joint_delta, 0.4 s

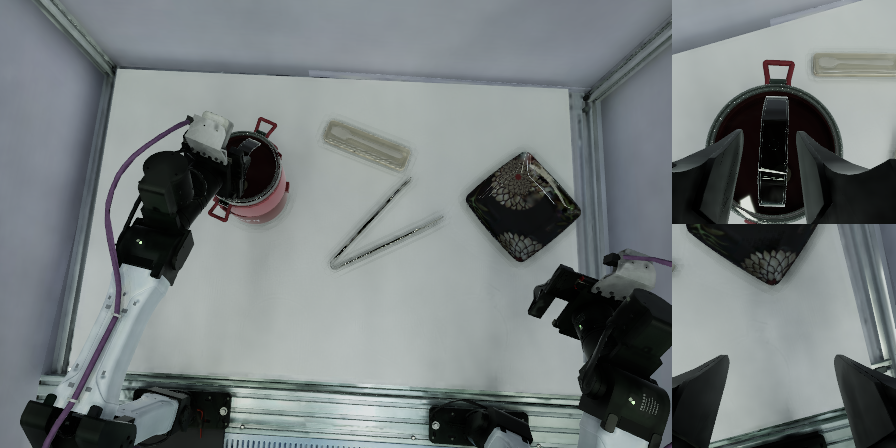R joints -21 62 65 -52 -5 -2, 257 -388 232, 64 -16 -75, -27 -96 -3, 89. L joints -11 92 77 -12 9 4, 471 195 255, 85 -31 -43, -34 -94 1, 45. Camera 197 -1 1009, 21 1 -98, 6 -100 0

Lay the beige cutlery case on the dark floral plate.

R587549463616448470501 L531426537364488491541
